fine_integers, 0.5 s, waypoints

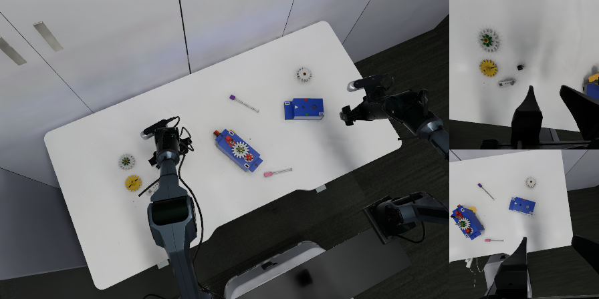R 301 -344 277, 31 -5 -95, -12 -99 2, 84. L 449 206 110, 4 5 -100, 14 -99 -5, 52. Camera 132 192 1229, 23 -13 -96, -43 -90 2
30102,-34399,27707,30618,-1732,4915,8448,44916,20552,11019,-30839,-2141,-666,5156

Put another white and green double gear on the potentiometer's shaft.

30081,-34407,27700,30607,-1719,4909,8518,51056,33357,8378,-30627,-5328,-1726,5176
